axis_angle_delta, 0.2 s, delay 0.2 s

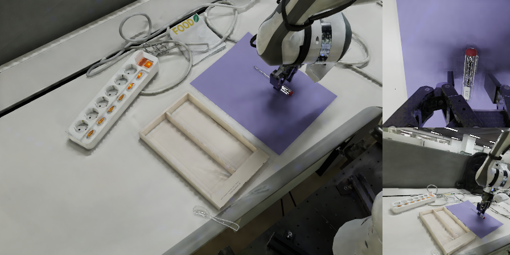R 440 -204 28, 2 1 -100, -14 99 1, 45. Camera 98 370 872, 39 -29 -87, -59 -80 0

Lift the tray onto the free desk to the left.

position: -1.2 9.1 5.9; rotation: -0.07 0.79 0.61 0.8; gripper: 4.5
